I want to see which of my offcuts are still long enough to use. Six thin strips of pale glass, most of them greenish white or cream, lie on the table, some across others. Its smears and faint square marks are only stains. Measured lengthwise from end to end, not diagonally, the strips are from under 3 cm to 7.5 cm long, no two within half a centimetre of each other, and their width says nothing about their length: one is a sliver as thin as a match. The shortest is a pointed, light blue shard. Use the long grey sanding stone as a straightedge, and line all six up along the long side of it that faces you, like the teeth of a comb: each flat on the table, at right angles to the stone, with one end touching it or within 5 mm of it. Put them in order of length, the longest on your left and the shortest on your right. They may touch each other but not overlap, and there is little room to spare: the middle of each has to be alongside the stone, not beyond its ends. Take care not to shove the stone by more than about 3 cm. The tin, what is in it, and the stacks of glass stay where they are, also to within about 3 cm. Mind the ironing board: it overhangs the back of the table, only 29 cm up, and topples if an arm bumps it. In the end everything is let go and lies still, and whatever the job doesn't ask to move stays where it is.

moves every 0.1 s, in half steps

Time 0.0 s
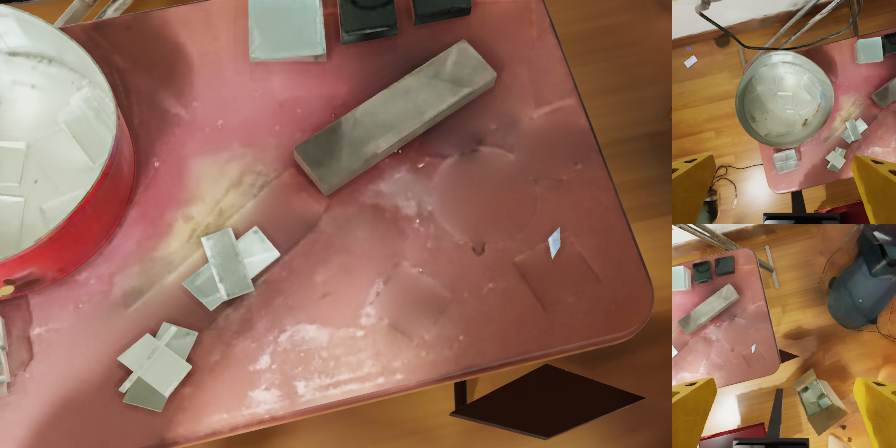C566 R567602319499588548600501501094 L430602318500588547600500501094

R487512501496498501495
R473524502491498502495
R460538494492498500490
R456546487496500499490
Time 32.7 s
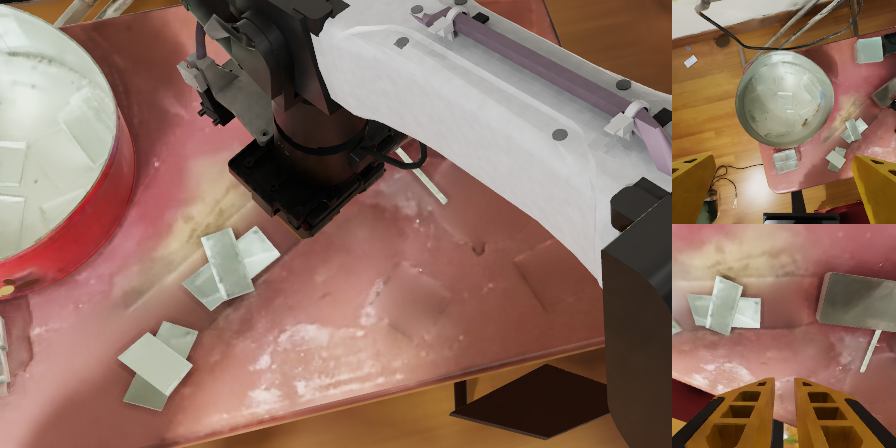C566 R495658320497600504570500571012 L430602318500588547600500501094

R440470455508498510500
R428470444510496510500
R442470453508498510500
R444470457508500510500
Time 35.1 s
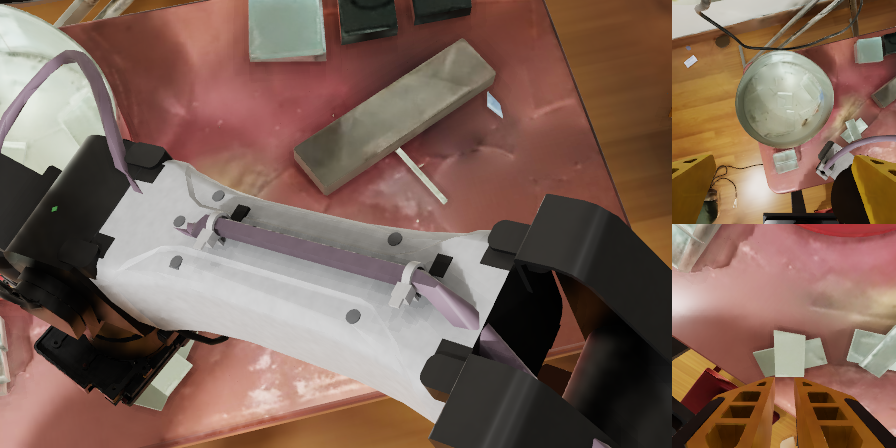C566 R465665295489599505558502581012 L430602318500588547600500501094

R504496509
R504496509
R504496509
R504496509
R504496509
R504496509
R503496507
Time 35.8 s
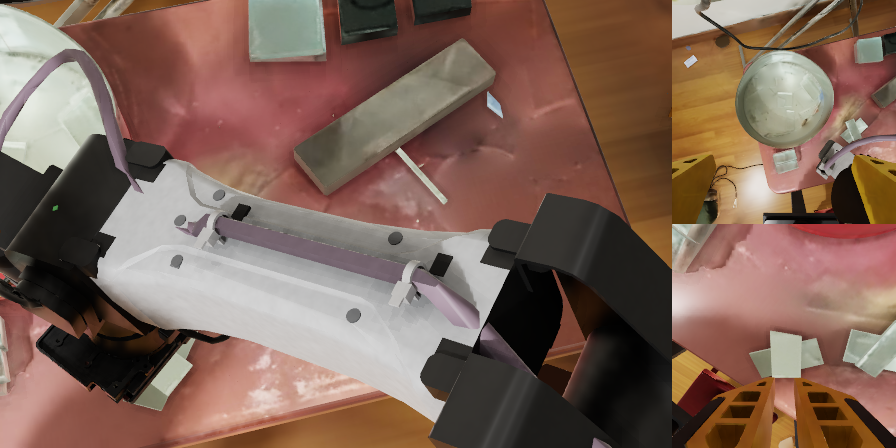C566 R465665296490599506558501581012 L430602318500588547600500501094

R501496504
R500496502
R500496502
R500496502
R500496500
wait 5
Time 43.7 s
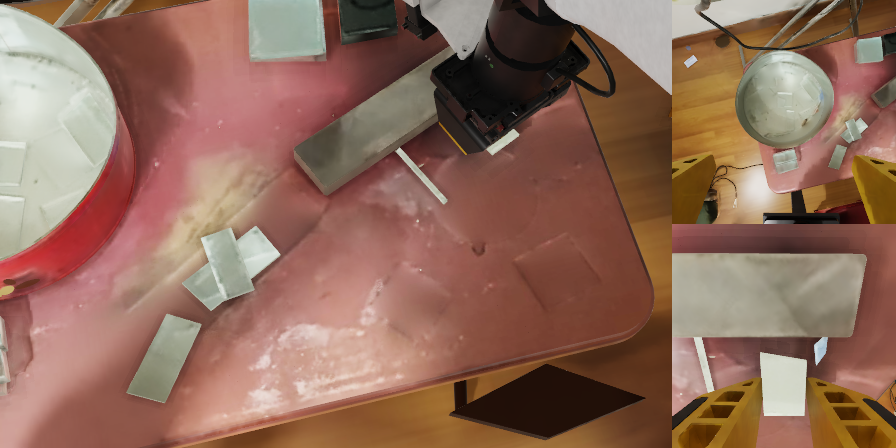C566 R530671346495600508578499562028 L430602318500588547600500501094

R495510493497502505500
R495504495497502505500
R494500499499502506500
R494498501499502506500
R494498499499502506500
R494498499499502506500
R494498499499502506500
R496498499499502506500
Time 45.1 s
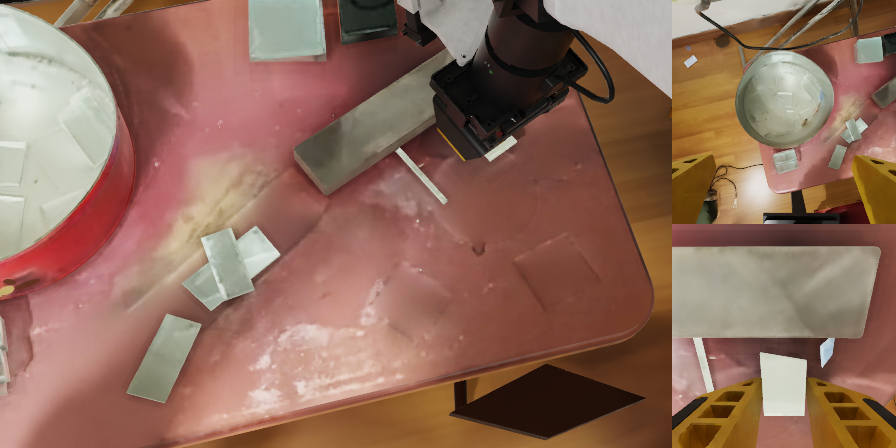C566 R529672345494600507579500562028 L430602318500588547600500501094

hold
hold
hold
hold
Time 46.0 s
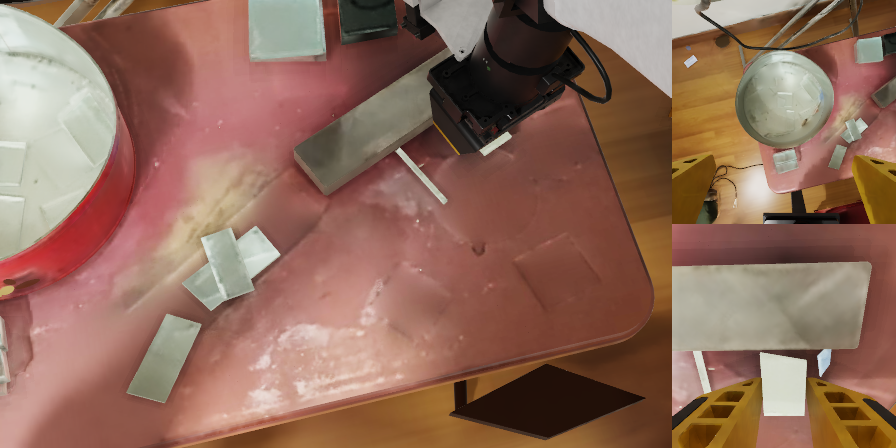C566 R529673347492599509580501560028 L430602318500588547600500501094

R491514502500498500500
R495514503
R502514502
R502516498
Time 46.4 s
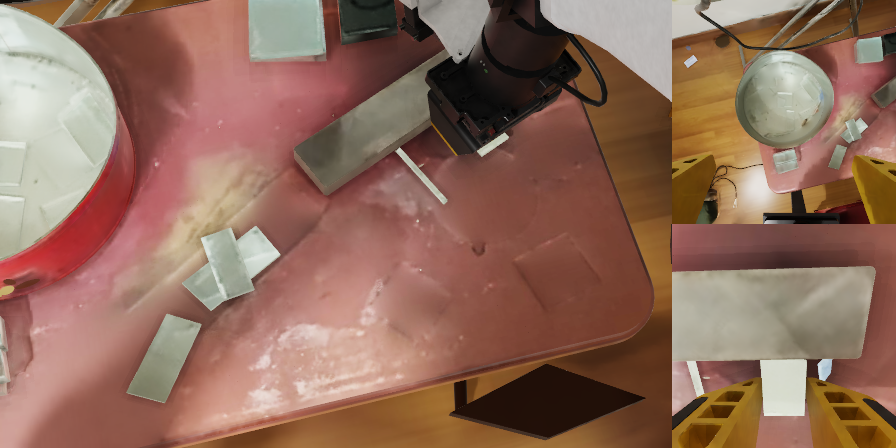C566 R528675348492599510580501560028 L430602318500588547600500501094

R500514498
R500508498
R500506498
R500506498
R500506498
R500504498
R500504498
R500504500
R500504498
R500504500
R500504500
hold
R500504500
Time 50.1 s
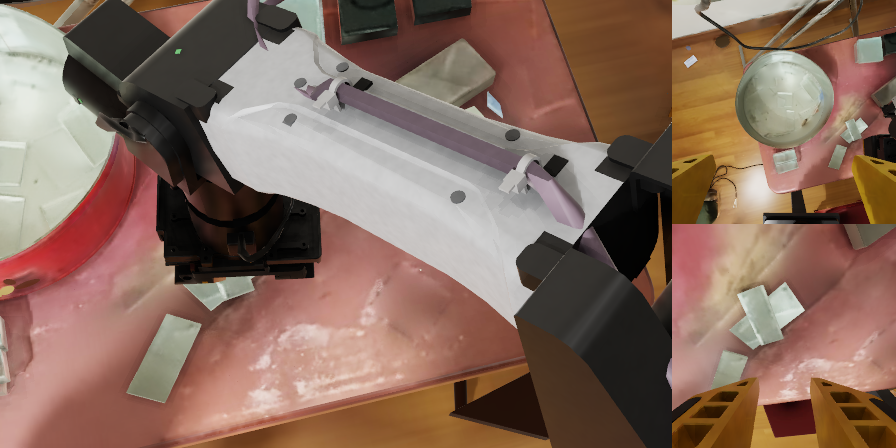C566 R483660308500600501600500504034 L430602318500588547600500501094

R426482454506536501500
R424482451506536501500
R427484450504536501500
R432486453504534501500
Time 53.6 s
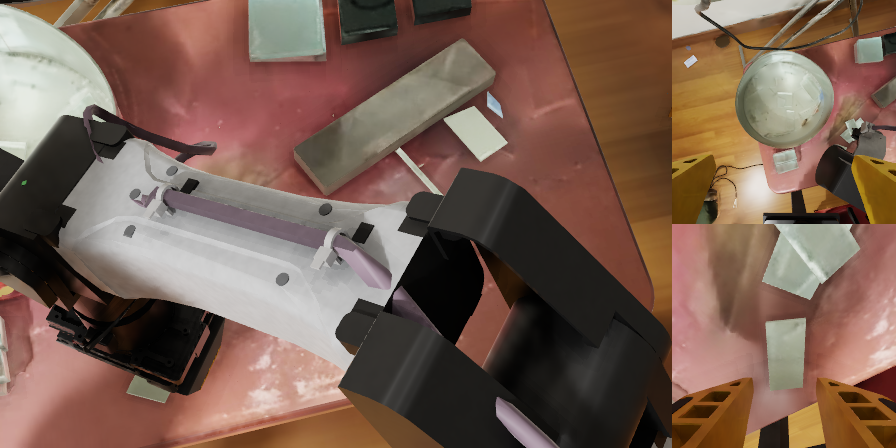C566 R466671296500600498593499463042 L430602318500588547600500501094

R505522507
R505520507
R507518508
R507514508
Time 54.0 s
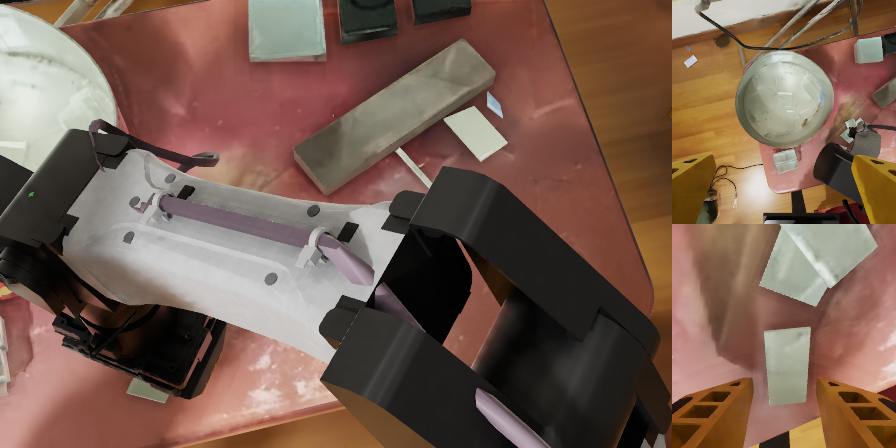C566 R466674297500600498593499463042 L430602318500588547600500501094

R507514506
R505516507
R505512505
R505506505
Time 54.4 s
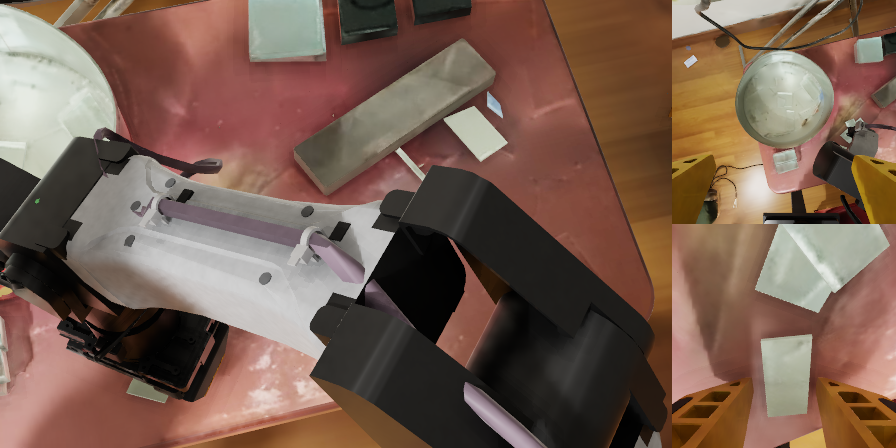C566 R466676297500600498593499463042 L430602318500588547600500501094

R505502505
R505502505
R505502505
R505502505
R505502505
R505502505
R505502505
R505502505
R505502505
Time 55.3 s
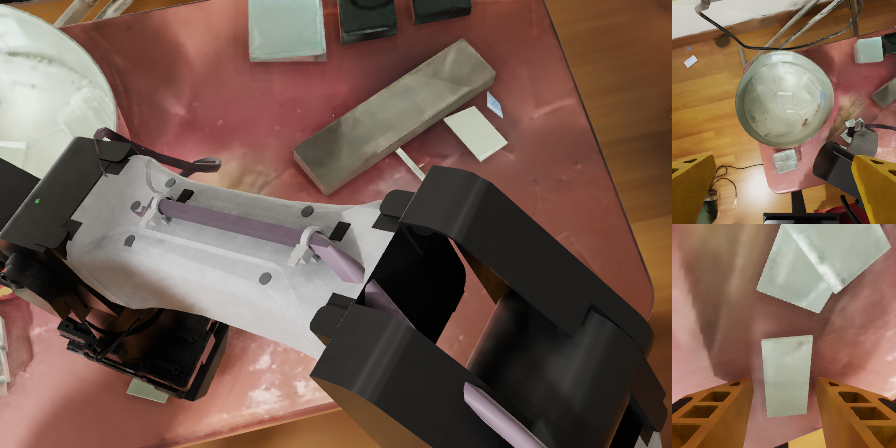C566 R466676297500600498593499464042 L430602318500588547600500501094

R503502505
R503502505
R503502505502502498495
R503502505502502498495
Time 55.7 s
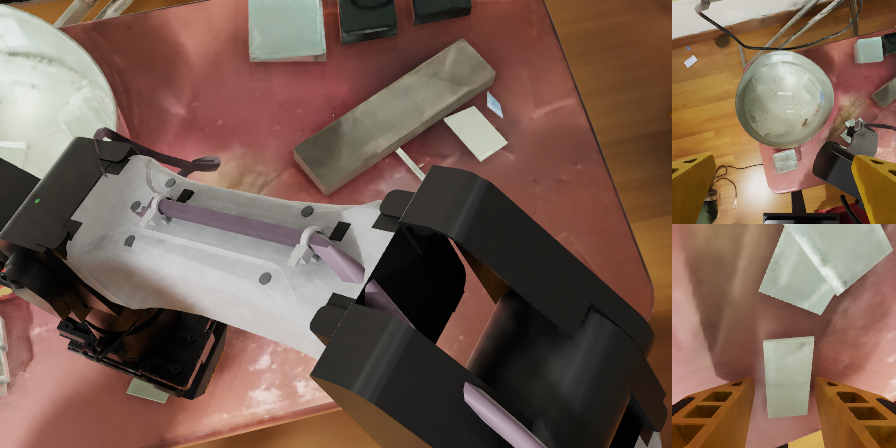C566 R466676297500600499593500464039 L430602318500588547600500501094

R505502503500502498490
R506502501500502498490
R506502499498502498490
R505502497498502498491
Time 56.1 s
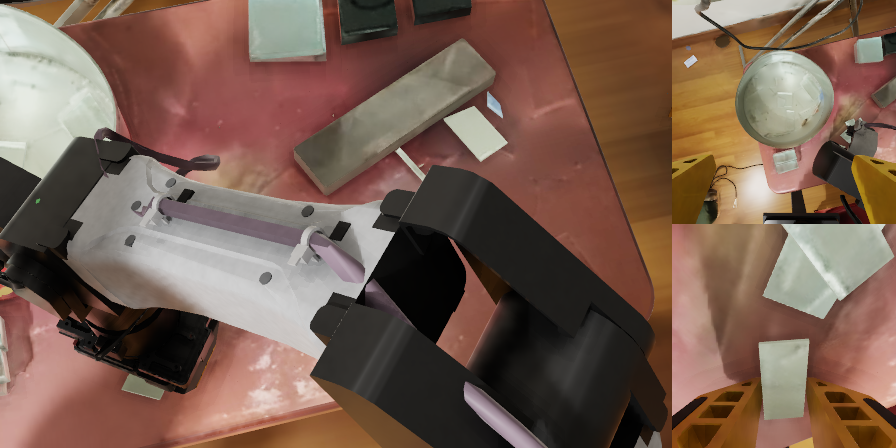C566 R466676298500600500593500464028 L430602318500588547600500501094

R505502497498502498492
R505502497498502498495
R507502497498502498495
R498468502503502507505
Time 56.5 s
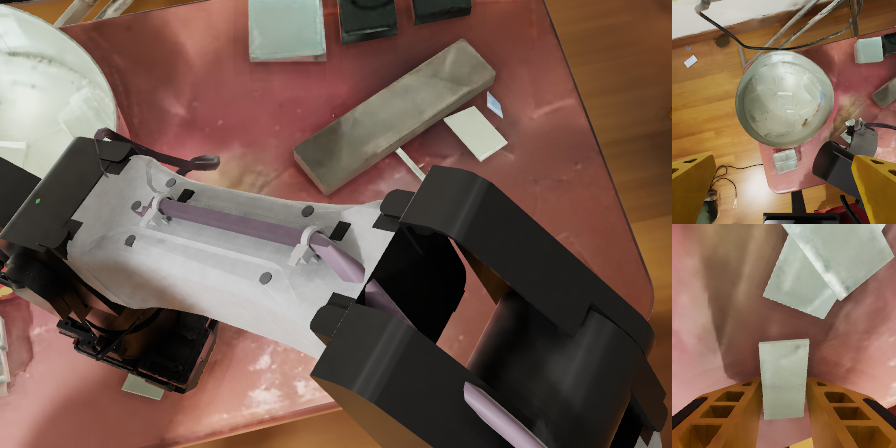C566 R466676298500600500593500464028 L430602318500588547600500501094

R491434506507502516500
R501402513508490512500
R510374521506478511500
R524382534506468511500
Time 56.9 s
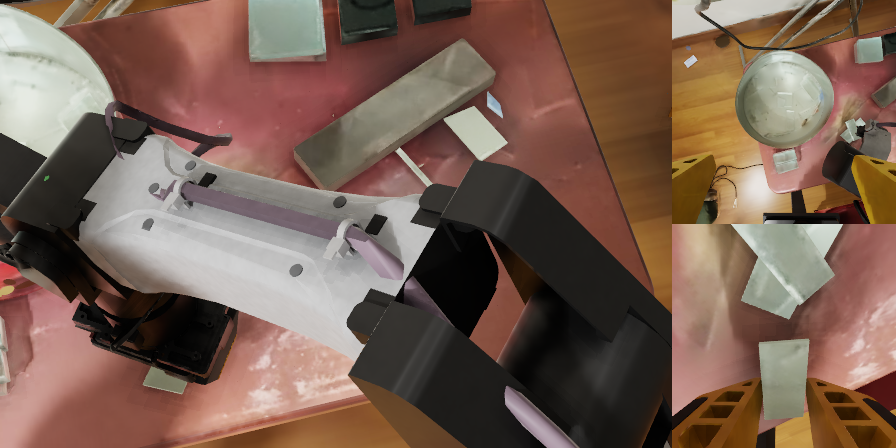C566 R471670299504600499595496468028 L430602318500588547600500501094

R529404545506462518500
R540426541503460513500
R551446539502456511500
R555460538502452509500
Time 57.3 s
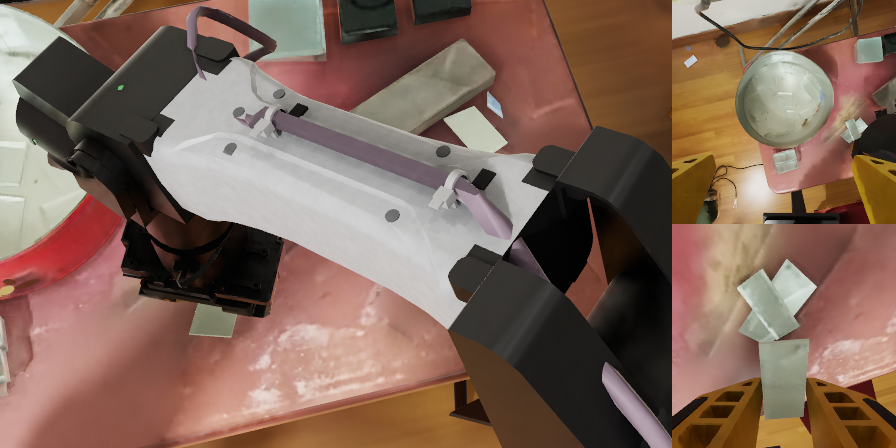C566 R480664307503600500599497484028 L430602318500588547600500501094

R551464537504454511500
R551462539504454511500
R548460543505452513500
R544460544505454513500
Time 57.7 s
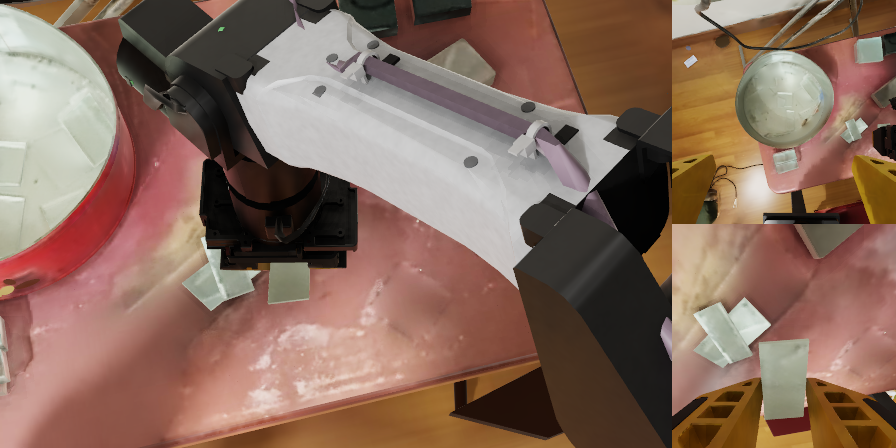C566 R492664314504600498600496503028 L430602318500588547600500501094

R548462543506452511500
R550462543506450511500
R549462541506452511500
R547460549508452512500
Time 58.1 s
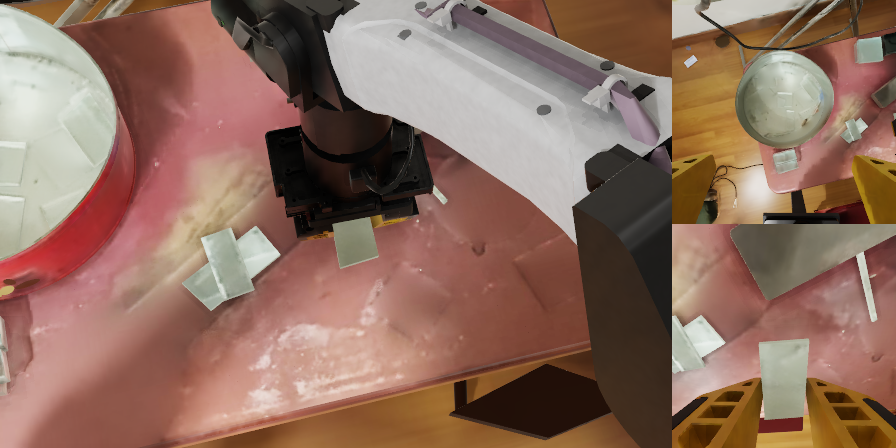C566 R503664321504600497597497522028 L430602318500588547600500501094

R544458552508452512500
R538458553510454512500
R526478542506454509500
R510496531504456509500
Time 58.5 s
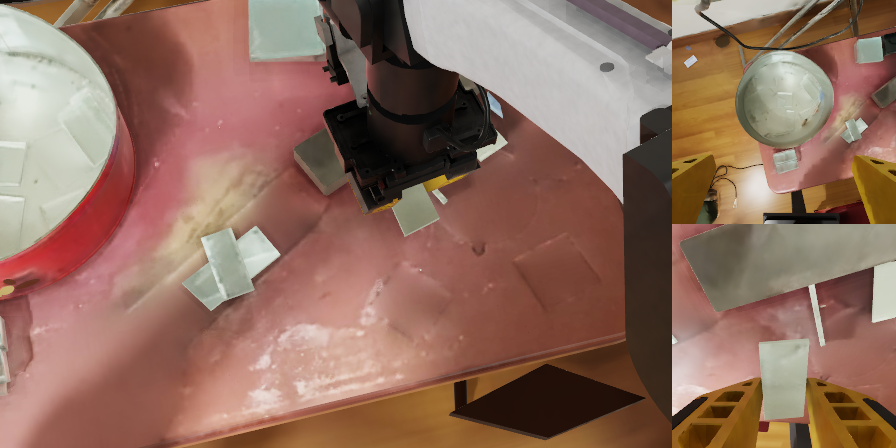C566 R513664327504600497591498541028 L430602318500588547600500501094

R499508522502462509500
R497518516501468506500
R499518506497476505500
R496516499497482505500
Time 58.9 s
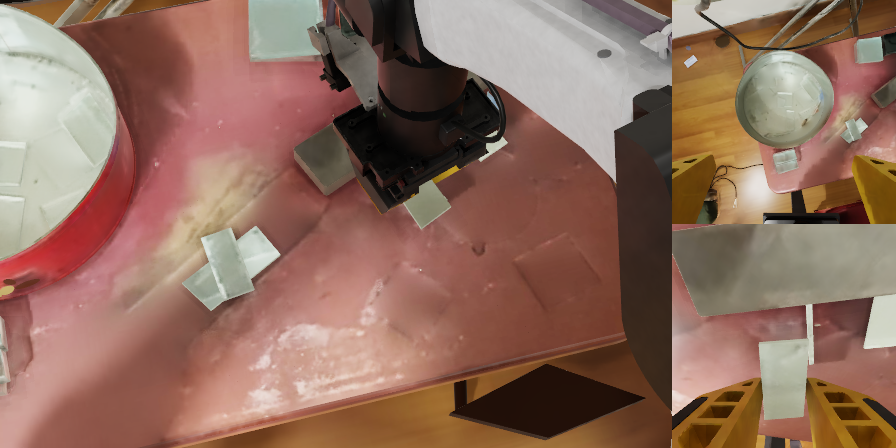C566 R515667330504600497585498553028 L430602318500588547600500501094

R492512500497486505500
R488510499499488506500
R488512499499490506500
R488510498499490506500
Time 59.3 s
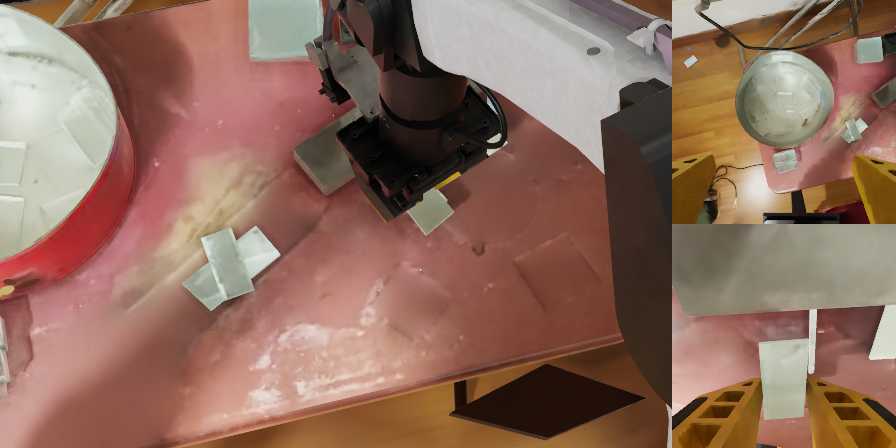C566 R515671330505600497582498558028 L430602318500588547600500501094

R488510498499492506500
R488506498498492508500
R486502499498494508500
R485496501498496508500
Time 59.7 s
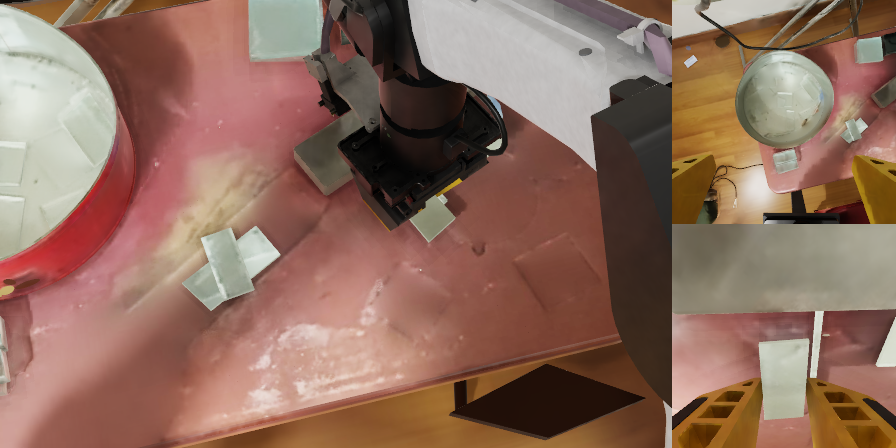C566 R515673329506600496580498560028 L430602318500588547600500501094

R485494501500498508500
R485492503500498508500
R485492503500500508500
R485492503500500508500
R485492503500500508500
R485492503500500508500
R485492503500500508500
R485492501500500508500
R485492503500500508500
R487492503501500506500
R487492503501500506500
R484498509502498509500
R481502512504498509500
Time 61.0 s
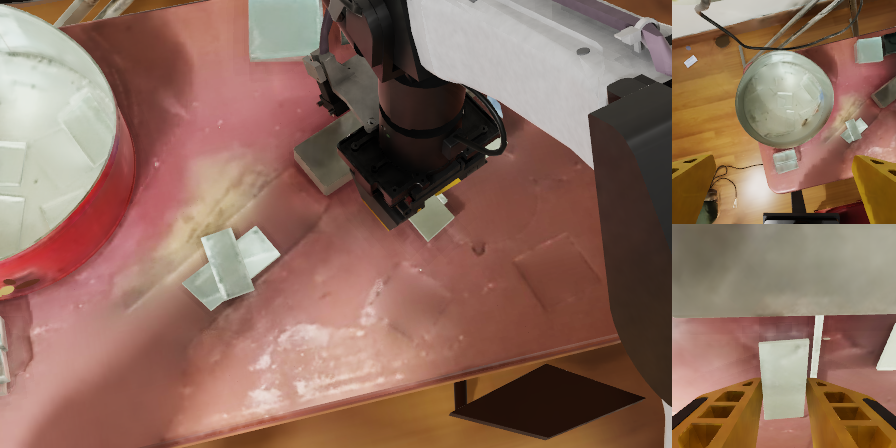C566 R515673330505600497579498561028 L430602318500588547600500501094

R481506512504498509500
R482508508501498506500
R485508505501498506500
R485510503499498506500
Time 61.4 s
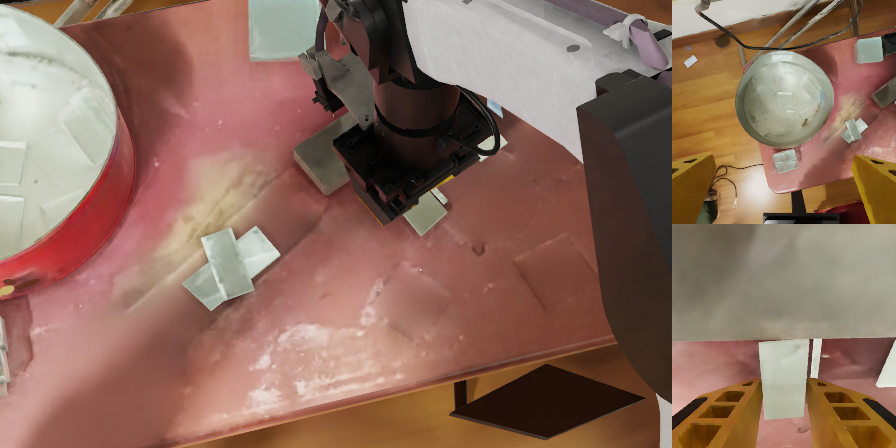C566 R514675332504600499579498561028 L430602318500588547600500501094

R487510501501498506500
R490508498
R491504496
R491502496
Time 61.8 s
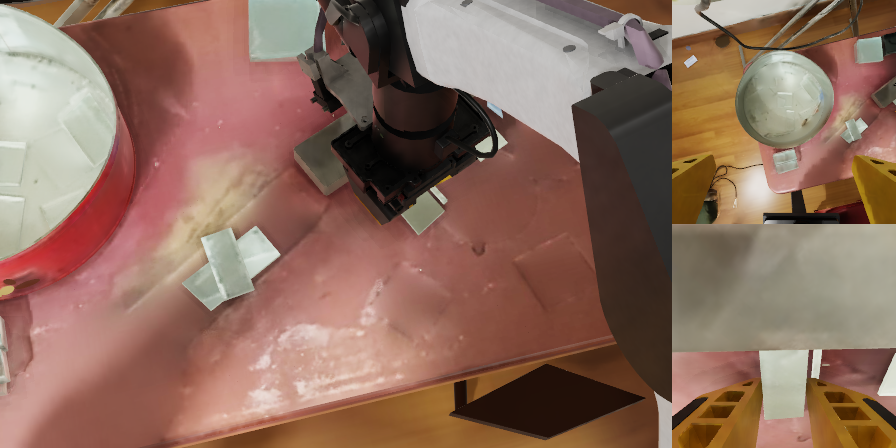C566 R514676332503600500579498561028 L430602318500588547600500501094

R491502496
R491500496
R491500496
R491500496
R491500496
R491500496
R491500496
R493500496
R495500497
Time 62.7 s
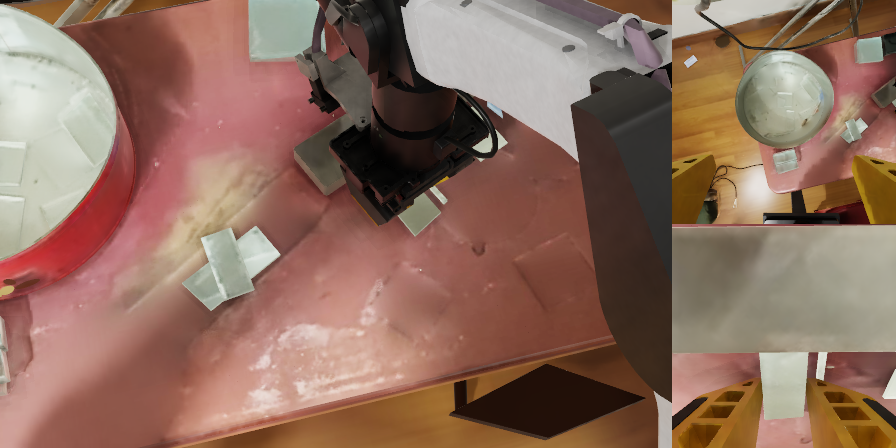C566 R513676332502600499579499561028 L430602318500588547600500501094

hold
hold
hold
hold
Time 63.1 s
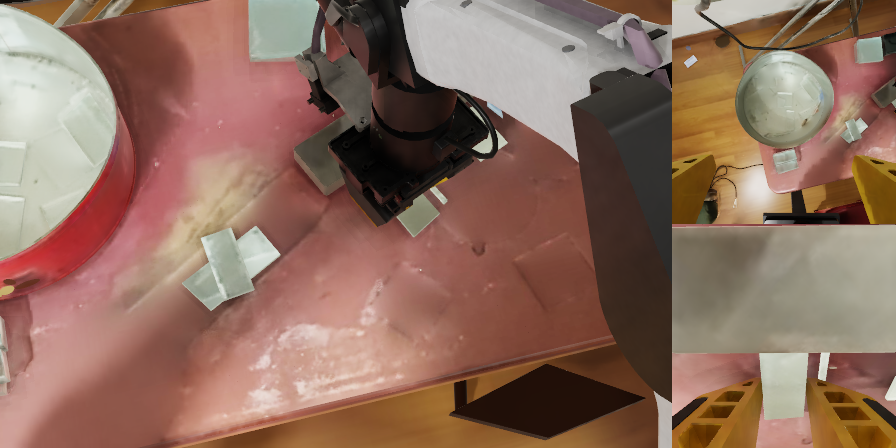C566 R513676332501600499579500561028 L430602318500588547600500501094

R500498500500500500514
R500498500500500500506
R496464509509500504500
R492430517518500510500
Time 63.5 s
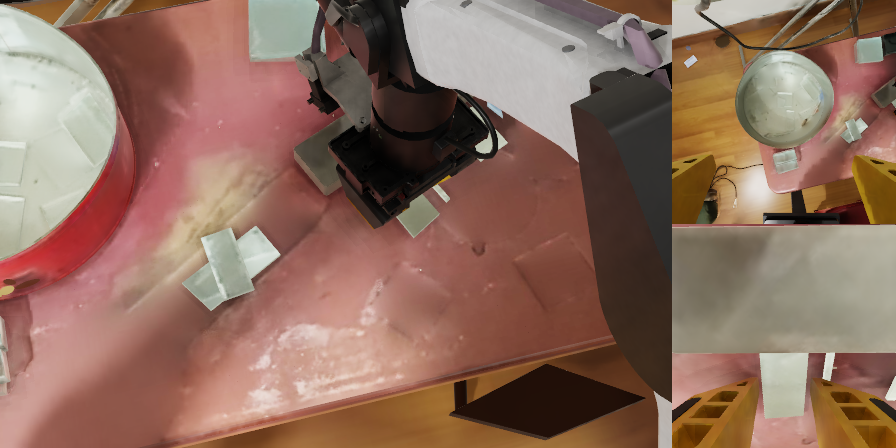C566 R513676332501600499579500561034 L430602318500588547600500501094

R471400504514504509500
R447372491511508506500
R424382484509512506500
R409400487514516509500
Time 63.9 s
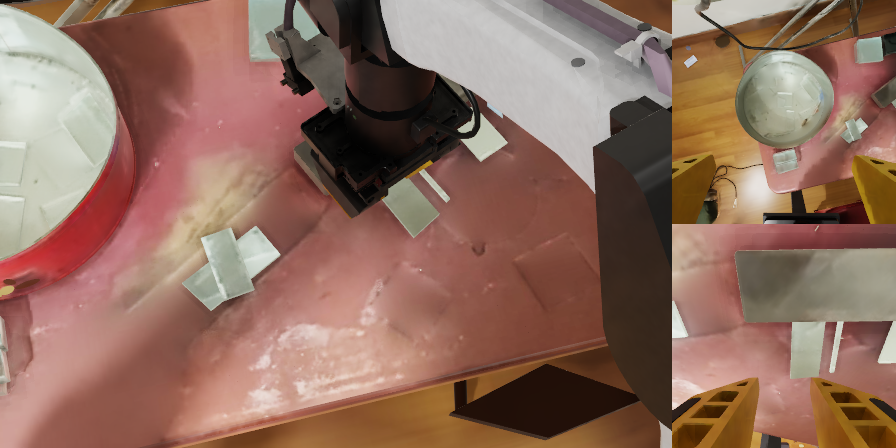C566 R506664328501600499580500561034 L430602318500588547600500501094

R416416482512518509500
R419442479507522506500
R415464478505522505500
R414488474502522502500
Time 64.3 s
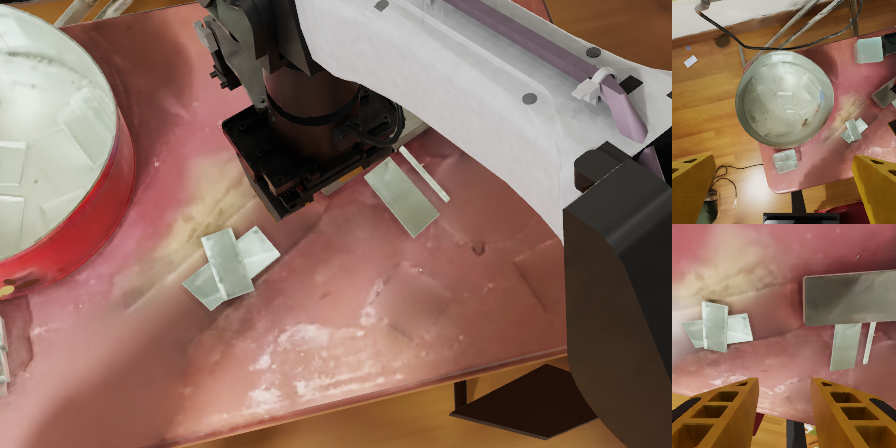C566 R494658324500600501583500556034 L430602318500588547600500501094

R415500468498522500500
R415496468500522500500
R418484472503522503500
R440480485505518503500
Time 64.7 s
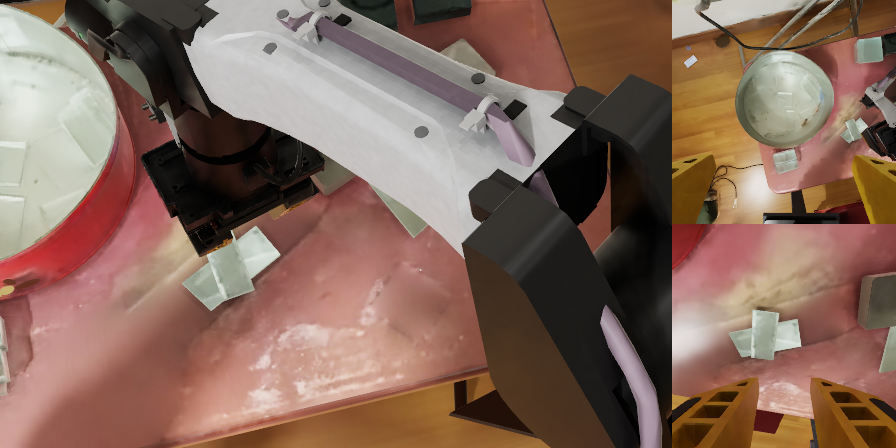C566 R482660318501600498587500550034 L430602318500588547600500501094

R451484490505520503500
R457490491503522503500
R463490492503518503500
R478498497504514501500
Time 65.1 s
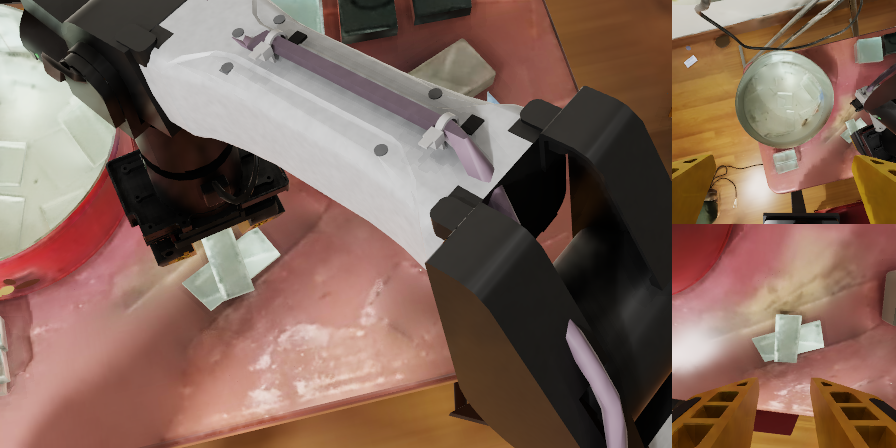C566 R477660316501600498590500543034 L430602318500588547600500501094

R491502506504510501500
R498506508502508500500
R502510509502508500500
R507516508500508498500
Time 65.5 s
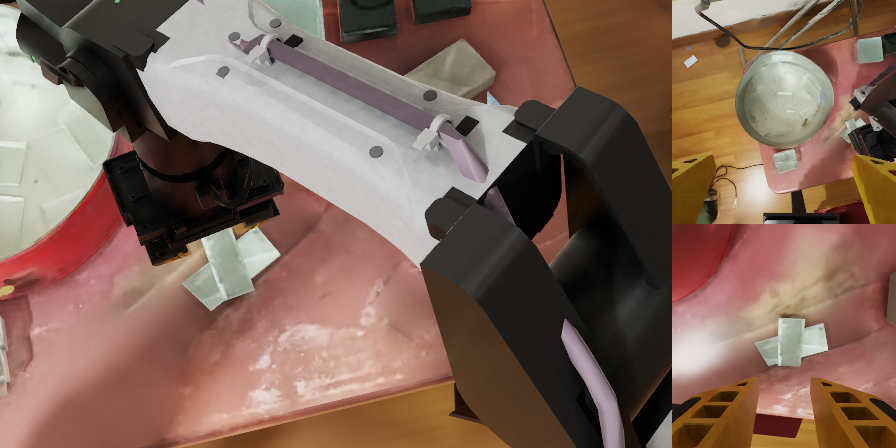C566 R476661316500600499591500541034 L430602318500588547600500501094

R509518506501506496500
R510518508500506498500
R510516508500508498500
R510510508501506496500
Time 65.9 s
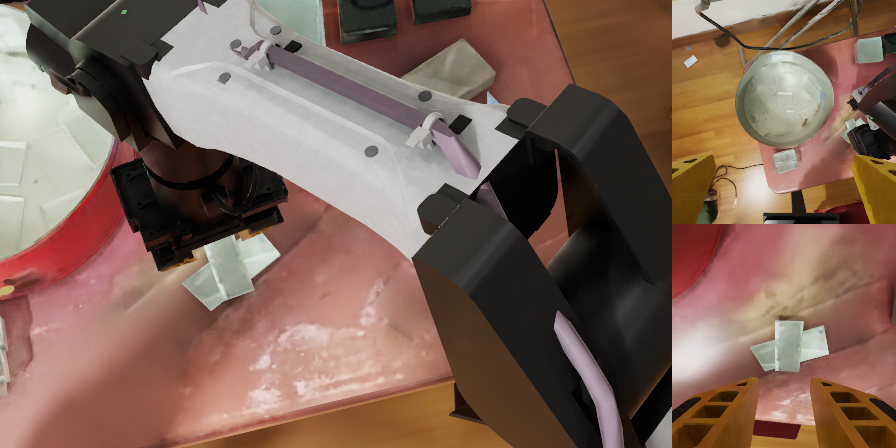C566 R477664316500600499591500541034 L430602318500588547600500501094

R507504508500506498500
R505502507500506498500
R505502507
R505502507
R505500507
R505500507
R505500507
R505500507
R505500507
R505500507
R505500507
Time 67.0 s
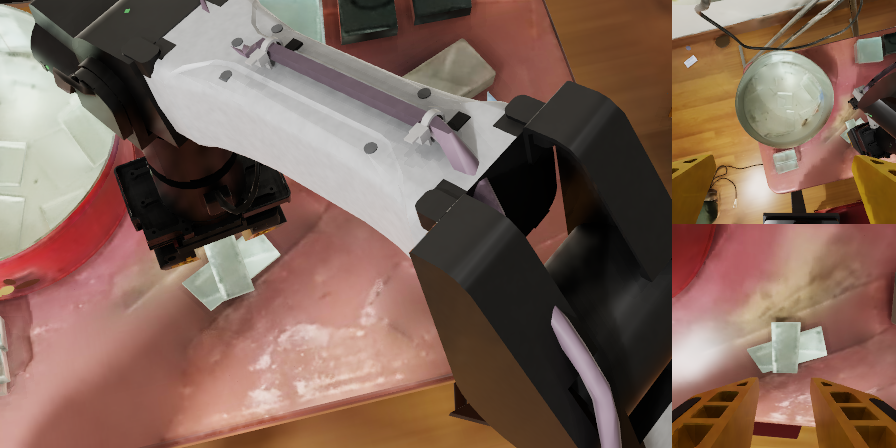C566 R478664316501600498592500539034 L430602318500588547600500501094

R503498505
hold
hold
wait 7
R498516502502500500504
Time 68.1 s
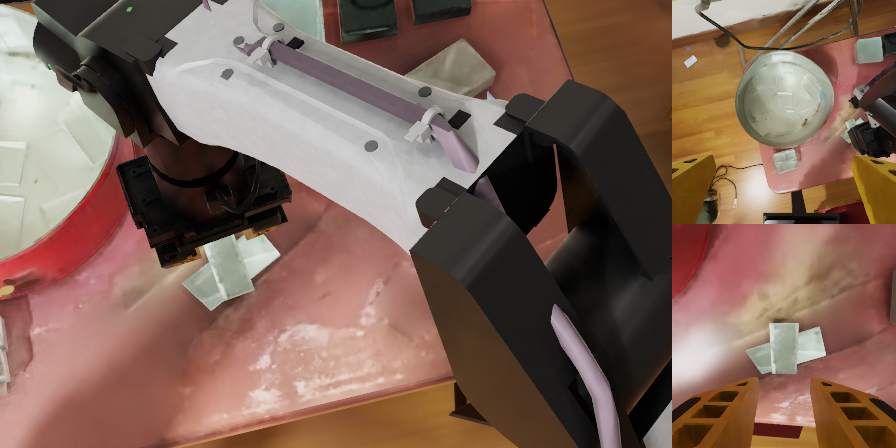C566 R478664317501600498592500538035 L430602318500588547600500501094

R496532499502502500500
R499544496
R509550488497502495500
R509544486497502495500
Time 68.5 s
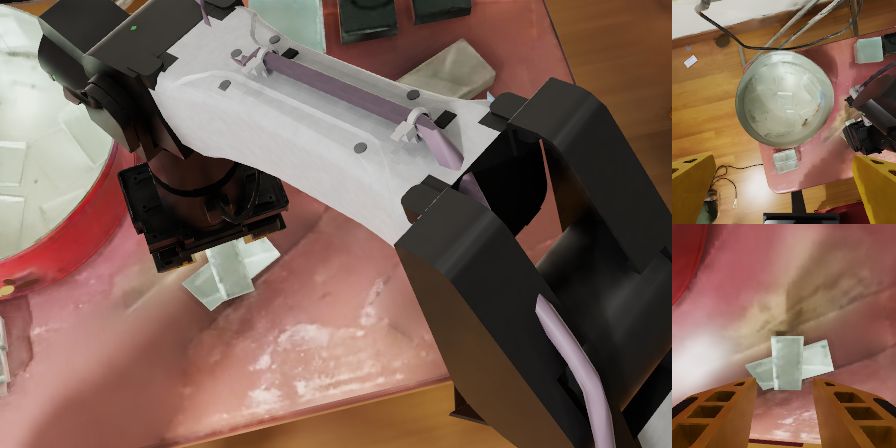C566 R477669317499600500593501537038 L430602318500588547600500501094

R507536487
R504530489
R504530489
R506530489
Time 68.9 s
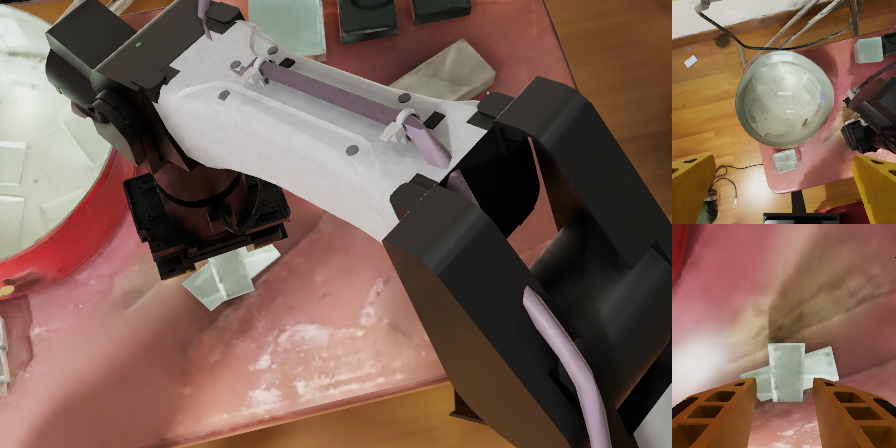C566 R477672317499600500593501536038 L430602318500588547600500501094

R510530492497496495500
R509526494499496496500
R508520493
R508516493
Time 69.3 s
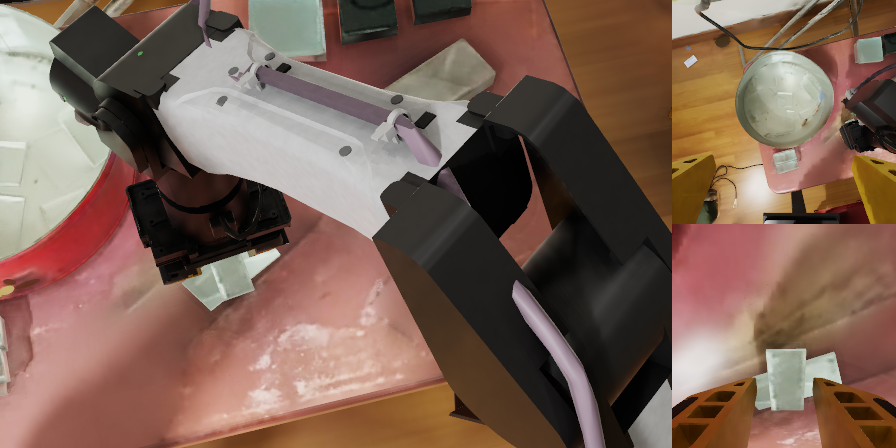C566 R477674317500600499593500536038 L430602318500588547600500501094

R508514493
R508514493
R508514493
R508514493
R507510495
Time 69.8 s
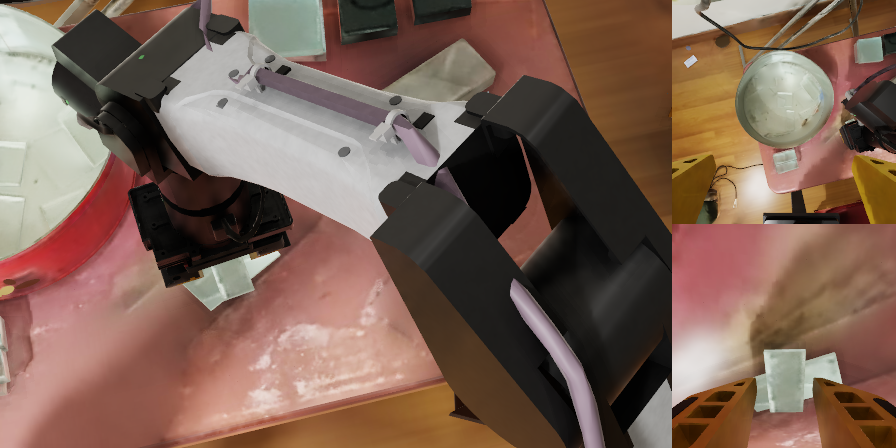C566 R477675317500600499593500536038 L430602318500588547600500501094

R505508495
R505508495
R505508497
R505506497
R505506497
R505506497
R503506497
R505506497
R503506497
R503506497
R503504497
R503504497
R502504498
R500504498
R500504498
R500504498
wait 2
R502504498
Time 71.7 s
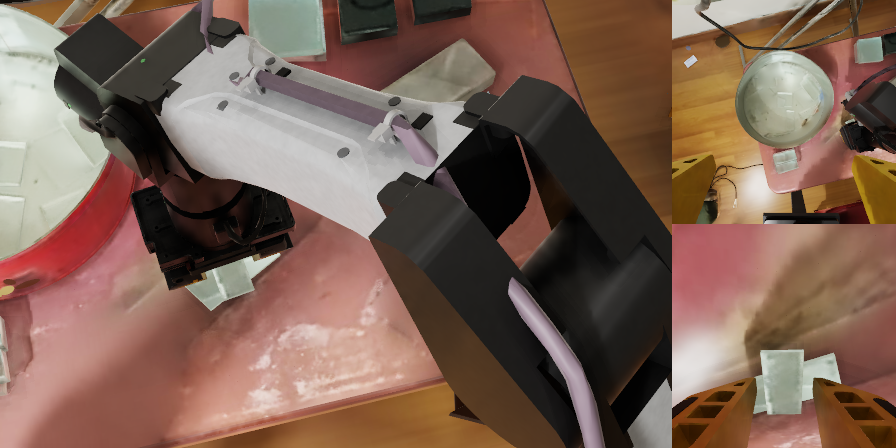C566 R478675317501600499593500536038 L430602318500588547600500501094

R502502498
hold
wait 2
R500502498498500500495
R500502498498500500495
